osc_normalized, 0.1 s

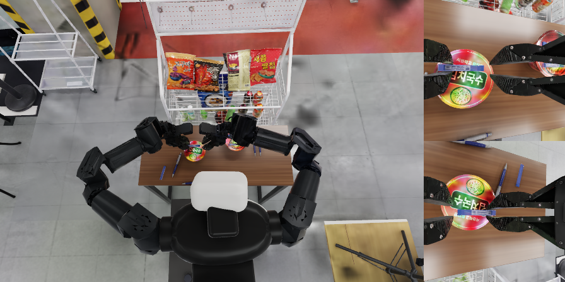R 431 48 118, 1 53 -85, 100 -2 0, 16. L 437 132 113, -1 -41 -91, -100 4 0, 10. Camera -11 23 1354, 35 -1 -94, -6 -100 -1

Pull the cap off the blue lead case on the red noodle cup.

[0.002, 0.012, -0.017, 0.000, 0.000, 0.000, 0.62, 0.000, 0.000, 0.000, 0.000, 0.000, 0.000, 1.00]
